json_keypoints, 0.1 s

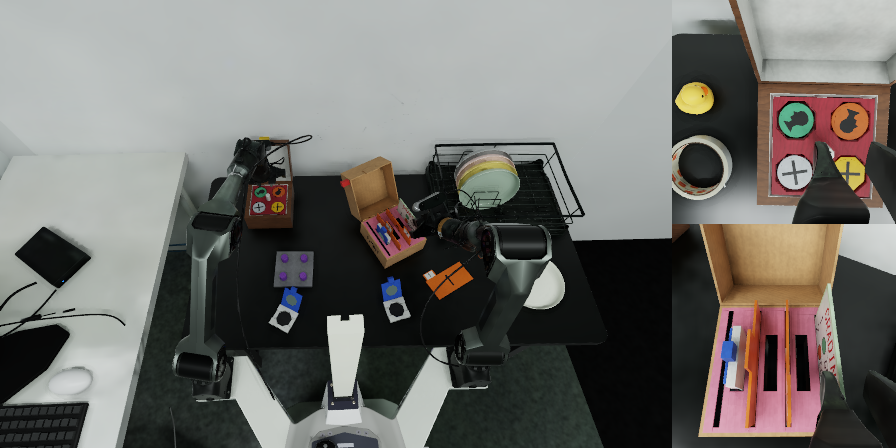R 394 -249 136, 63 31 -72, 44 -90 0, 21. L 550 205 146, 28 0 -96, -2 -100 -1, 30. Camera -167 10 1078, 51 -2 -86, -5 -100 -1
{"right": {"points": [319.0, -286.0, 222.0, 385.3, -230.7, 136.1, 403.2, -267.7, 136.0]}, "left": {"points": [516.4, 204.7, 260.8, 549.5, 180.4, 145.3, 550.6, 230.1, 145.9]}}

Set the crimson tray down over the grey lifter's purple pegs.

{"right": {"points": [319.0, -286.0, 221.7, 385.3, -230.5, 135.9, 403.4, -267.9, 135.8]}, "left": {"points": [514.5, 206.2, 248.1, 539.1, 182.6, 130.5, 540.3, 231.4, 131.1]}}
